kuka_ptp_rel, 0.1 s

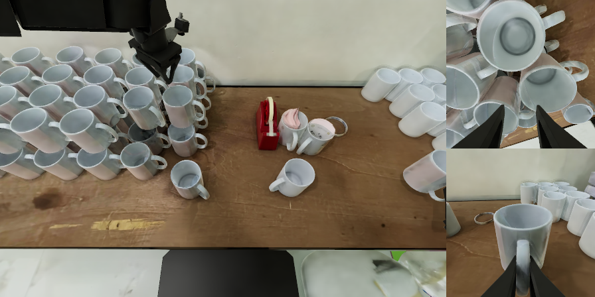R joints 9 80 63 -85 -88 -4 -60, 369 -540 118, 98 -3 -20, -4 -100 -3, 13. L joints 92 -30 -113 81 97 14 -68, 636 179 242, 4 5 -100, -57 -82 -6, 36. Torso joints 60. Base. Camera 217 26 593, 50 0 -87, 0 -100 0

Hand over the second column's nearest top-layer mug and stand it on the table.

R: PTP_REL {A1 0.00, A2 -0.12, A3 0.03, A4 1.01, A5 0.00, A6 0.62, A7 0.13}
R: GRIP(0.0)
L: GRIP(36.2)
